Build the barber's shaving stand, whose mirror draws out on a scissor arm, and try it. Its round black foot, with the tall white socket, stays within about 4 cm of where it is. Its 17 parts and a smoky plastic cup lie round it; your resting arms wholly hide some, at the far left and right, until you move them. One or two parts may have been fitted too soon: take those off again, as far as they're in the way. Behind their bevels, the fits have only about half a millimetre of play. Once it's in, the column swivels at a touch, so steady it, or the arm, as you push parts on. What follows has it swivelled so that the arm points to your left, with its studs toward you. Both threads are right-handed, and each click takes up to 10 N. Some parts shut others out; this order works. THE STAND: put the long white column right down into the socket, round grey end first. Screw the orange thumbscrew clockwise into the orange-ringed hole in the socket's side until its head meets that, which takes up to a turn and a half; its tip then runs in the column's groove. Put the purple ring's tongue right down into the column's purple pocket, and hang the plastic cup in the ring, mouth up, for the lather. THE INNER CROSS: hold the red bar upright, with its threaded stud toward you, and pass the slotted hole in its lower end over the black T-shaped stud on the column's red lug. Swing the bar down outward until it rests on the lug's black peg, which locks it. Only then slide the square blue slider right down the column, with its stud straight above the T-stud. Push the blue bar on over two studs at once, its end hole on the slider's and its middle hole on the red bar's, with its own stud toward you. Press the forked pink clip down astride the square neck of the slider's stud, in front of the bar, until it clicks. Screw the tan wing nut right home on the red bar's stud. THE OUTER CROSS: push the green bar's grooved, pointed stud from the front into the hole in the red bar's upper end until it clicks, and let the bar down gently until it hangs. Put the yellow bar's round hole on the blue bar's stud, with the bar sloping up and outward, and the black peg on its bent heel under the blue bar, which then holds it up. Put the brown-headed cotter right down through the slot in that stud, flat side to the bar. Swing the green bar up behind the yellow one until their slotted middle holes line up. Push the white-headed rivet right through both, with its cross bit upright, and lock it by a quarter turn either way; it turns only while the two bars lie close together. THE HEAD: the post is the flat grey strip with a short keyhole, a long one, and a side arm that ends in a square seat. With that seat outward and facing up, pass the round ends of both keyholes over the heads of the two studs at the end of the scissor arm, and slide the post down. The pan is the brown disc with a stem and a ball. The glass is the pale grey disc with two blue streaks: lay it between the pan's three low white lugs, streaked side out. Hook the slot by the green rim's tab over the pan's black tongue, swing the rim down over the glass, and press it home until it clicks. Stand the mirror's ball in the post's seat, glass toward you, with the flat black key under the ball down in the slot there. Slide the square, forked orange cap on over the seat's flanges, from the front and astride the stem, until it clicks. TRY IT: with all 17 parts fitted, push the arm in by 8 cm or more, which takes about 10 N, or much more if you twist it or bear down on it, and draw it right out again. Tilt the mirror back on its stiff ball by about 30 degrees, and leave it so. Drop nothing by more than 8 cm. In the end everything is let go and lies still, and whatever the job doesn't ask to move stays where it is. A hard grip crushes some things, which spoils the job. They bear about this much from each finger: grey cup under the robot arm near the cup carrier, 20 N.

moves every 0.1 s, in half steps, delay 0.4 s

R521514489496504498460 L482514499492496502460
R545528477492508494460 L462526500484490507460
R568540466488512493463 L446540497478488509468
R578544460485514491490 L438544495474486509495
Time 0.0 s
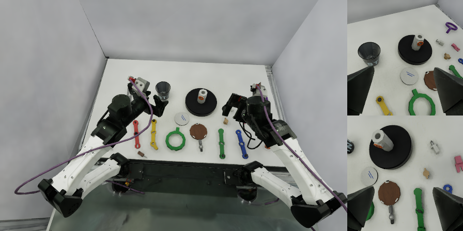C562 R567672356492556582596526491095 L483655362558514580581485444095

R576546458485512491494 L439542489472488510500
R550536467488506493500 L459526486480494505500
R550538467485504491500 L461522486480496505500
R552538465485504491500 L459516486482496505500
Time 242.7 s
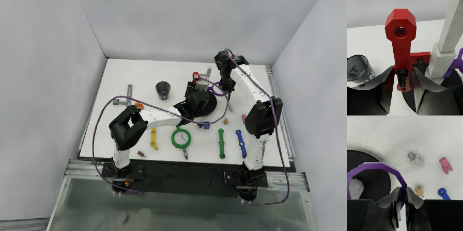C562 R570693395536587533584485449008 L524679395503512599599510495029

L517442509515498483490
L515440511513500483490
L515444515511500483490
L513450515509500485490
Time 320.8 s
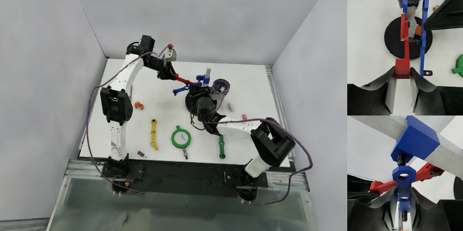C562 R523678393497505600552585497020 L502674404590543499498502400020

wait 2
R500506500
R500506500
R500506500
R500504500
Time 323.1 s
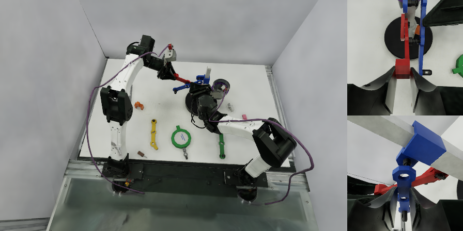C562 R523676394497505600551586498020 L502674404590543499498502400020

hold
hold
hold
hold
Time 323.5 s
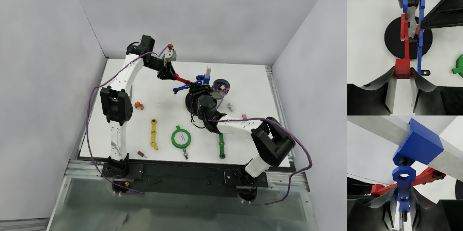C562 R523677395497506600552585497020 L502674404590543499498502400020

hold
hold
hold
R500502502
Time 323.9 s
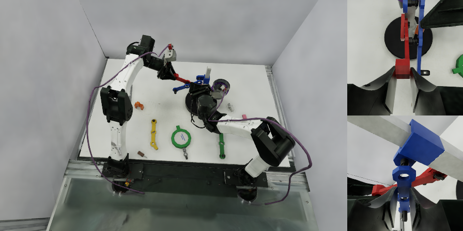C562 R523677395497505600551586497020 L502674404590543499498502400020

R502502506
R503502510
R501500512
R499496510
R498494506
R498496504
R498496502
R498496502
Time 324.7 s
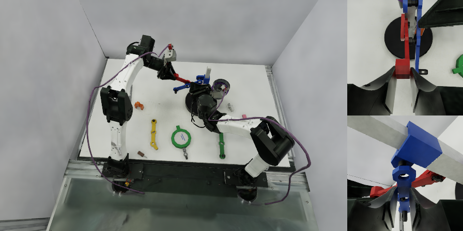C562 R524678396497505600551586497020 L502674404590543499498502400020

R498498502
R500498502
hold
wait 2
R500500506
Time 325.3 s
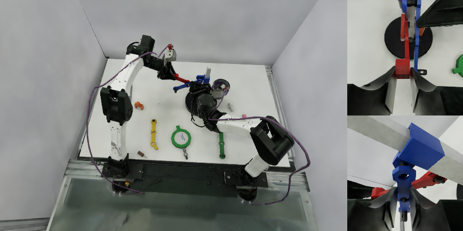C562 R524677397497505600551586497020 L502674404590543499498502400020

R501500510
R501502516
R501500518
R501502516
R503500516
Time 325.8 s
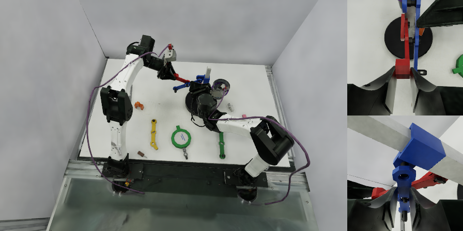C562 R524677397497505600551586497020 L502674404590543499498502400020

R503500510
R502500506
R502500506
R502498506
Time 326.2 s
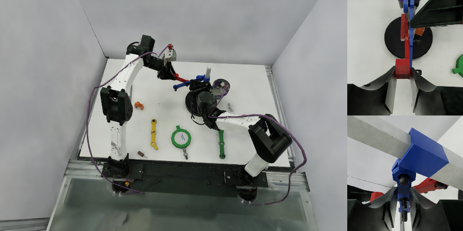C562 R524677400497505600551586497020 L502674404590543499498502400020

R502498506
R502500506
R502500506
R502500506
R506498508
R510496507498504498490
R510496507
R510496507
R510496507
R510496505
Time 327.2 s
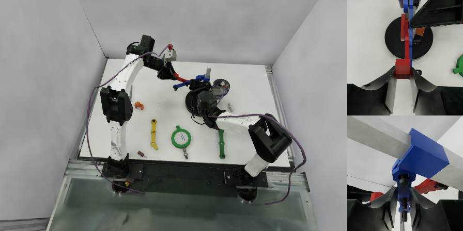C562 R524677400496505600551586497020 L502674404590543499498502400020

R510496505
R510496505
R510496505
R510496505
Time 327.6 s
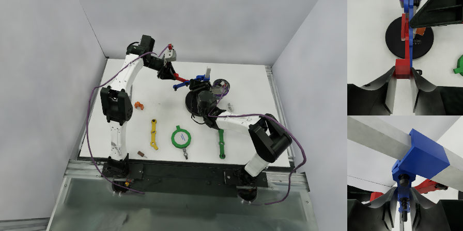C562 R524677400496506600551586497020 L502674404590543499498503400020

R514494507502508500490
R521492509504512500490
R519492509504512500490
R519492509504512500490
R519492509504512500490
R519492509504512500490
R519492509504512500490
R519492509504512500490
R519494509504512500490
R519492509504512500490
R521492511504514500490
R523492513506516500490
R523492513506516500490
R523492513506516500490
R523492513506516500490
R523492513506516502490
R523492513504516502490
R523492513504516502490
R523492513504514502490
R523492513504514502490
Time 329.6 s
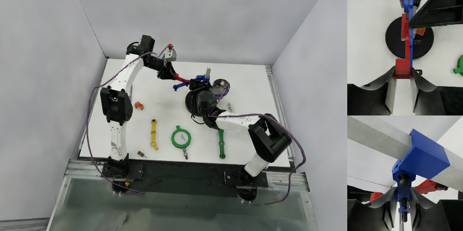C562 R524677400497505600552586497020 L502674404590543499498503400020

R517494509504512500490
R512496505502508500490
R508498502502504500490
R504500500500502500490
R502502498500500500490
R502502498500500500529
R502502498500500500529
R502502498500500500526
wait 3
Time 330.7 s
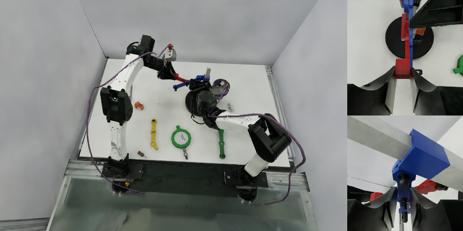C562 R524677400497505600552586497020 L502674404590543499498503400020

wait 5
R502502498
R502504498
R502504498
R502504498
R502504498
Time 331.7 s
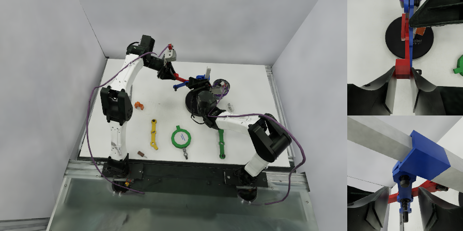C562 R524677400497505600551586497047 L502674404590543499498502400020

R502504498
hold
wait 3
R500498492
R501498486
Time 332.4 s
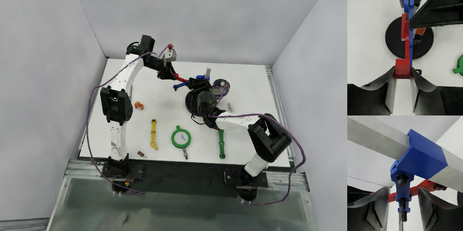C562 R524678400497505600552586497047 L502674404590543499498502400020

R500496464
R497488444
R500480420
R497476406502500504500
R500482432
R529498448492500496494
R554520461483496487494
